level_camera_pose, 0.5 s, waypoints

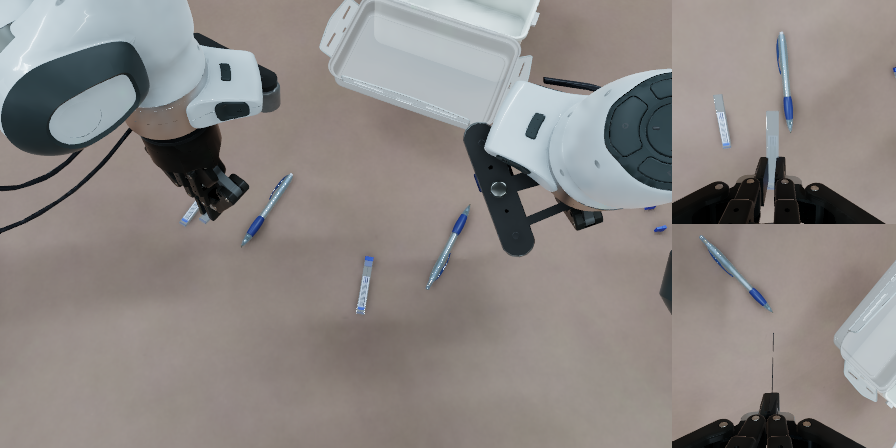R 244 639 370, 12 89 44, -34 -38 86, 1. L -137 703 357, 7 99 -10, 80 -12 -58, 10. Camera 799, 1 90 43, 100 -1 0
R561660342512589544466462586001 L466676339507599490580488442010

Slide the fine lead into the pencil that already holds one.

R561660342512589544466462586000 L461688344499600500587501450008
